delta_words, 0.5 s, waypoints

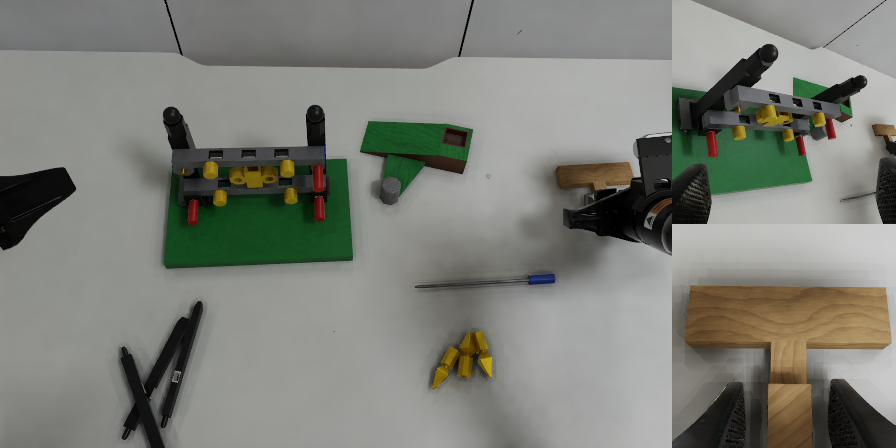R 339 680 390, -5 77 64, 100 -1 8, 35. L -250 450 265, 56 44 71, 73 -66 -17, 70. Camera 700, 0 89 47, 100 0 0

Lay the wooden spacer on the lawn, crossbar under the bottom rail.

R right 1 away 1 tipaway 0 close 31 L right 0 tipaway 0 open 1
